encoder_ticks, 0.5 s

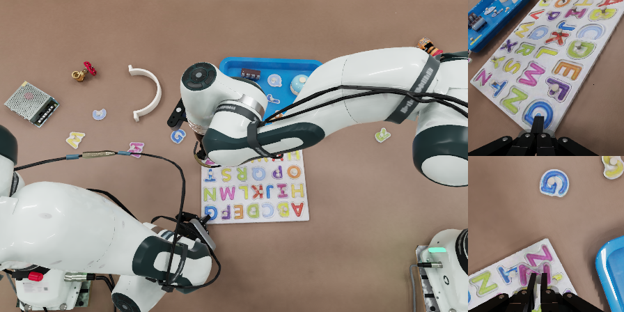R joints 54 42 14 -90 -10 131 5, 277 116 75, -2 1 -100, 92 -39 -3, 9. L joints -105 17 10 -154 107 139 -139, 90 133 22, 62 -36 -70, -74 -57 -36, 0. Camera -110 23 1043, 35 3 -93, 1 -100 -3
2664,2521,2202,1021,1935,3534,2101,9,853,2247,2158,295,3262,3627,469,0

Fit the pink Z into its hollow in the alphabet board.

2657,2571,2218,1050,1879,3542,1943,0,854,2275,2154,305,3266,3632,458,0
